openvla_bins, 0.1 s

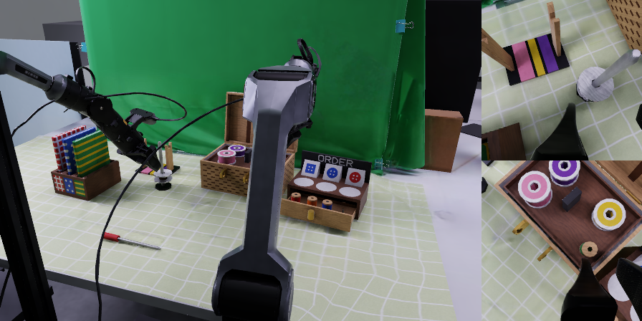R 88 -35 956, -17 66 73, 93 -15 34, 32. L -244 4 1012, 37 58 72, 75 26 -61, 65. Camera 490, 0 -92 -39

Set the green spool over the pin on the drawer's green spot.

127 129 129 128 126 127 84 128 128 128 128 128 128 167
